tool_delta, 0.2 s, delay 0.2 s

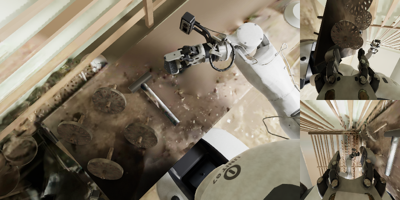R 22 632 240, -97 0 -23, 0 100 1, 66. L -202 726 -170, 10 51 85, 6 -86 51, 53. Camera 849, -4 98 19, 100 5 0

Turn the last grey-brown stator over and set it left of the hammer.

R500500500500500500501 L500503486501500500501
